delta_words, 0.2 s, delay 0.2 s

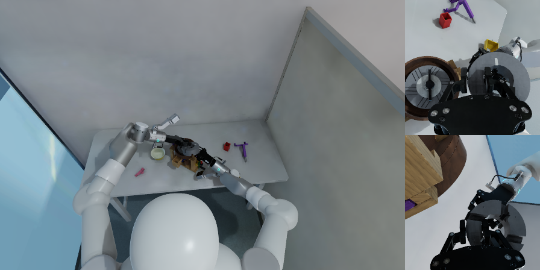R -37 913 645, -80 -42 43, -30 -35 -89, 25. L -67 880 658, 82 53 19, 45 -40 -80, 24. Camera 1142, 1 78 63, 100 -1 0

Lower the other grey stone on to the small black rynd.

R close 25 L right 1 near 1 tipaway 0 open 15
